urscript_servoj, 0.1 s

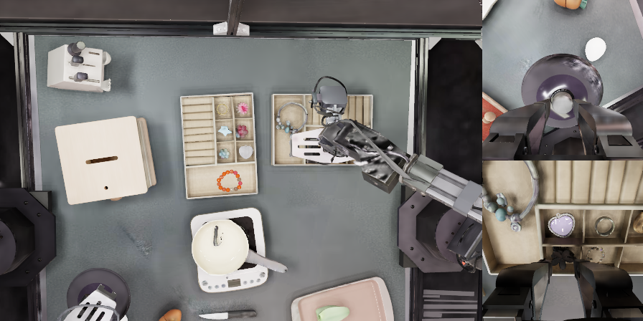R joints -34 11 28 7 55 53, 160 -186 33, -14 -1 -99, 0 -100 1, 22. L joints -27 -19 40 0 68 6, -108 255 147, 0 1 -100, -82 57 1, 25. Camera 211 39 868, -7 -7 -99, -1 -100 7
servoj([-0.5939, 0.1991, 0.4944, 0.1181, 0.9661, 0.9210]) # right
rq_move(151) # right
servoj([-0.4708, -0.3256, 0.7048, -0.0025, 1.1836, 0.0980]) # left
rq_move(139) # left

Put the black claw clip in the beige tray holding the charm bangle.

servoj([-0.5935, 0.2143, 0.4985, 0.1183, 0.9547, 0.9170]) # right
rq_move(255) # right
rq_move(255) # left
